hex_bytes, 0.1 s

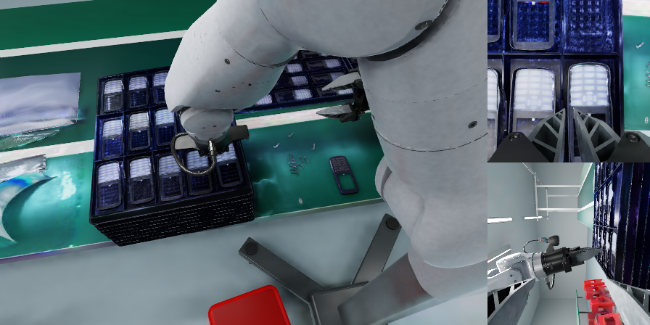R 165 488 481, -98 1 -19, 1 100 0, 65. L -67 569 396, -4 97 26, 98 -1 20, 8. Camera 762, -1 83 56, 100 1 0

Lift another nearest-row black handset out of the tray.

8008008008008008003237EE7E1800800800800E9C
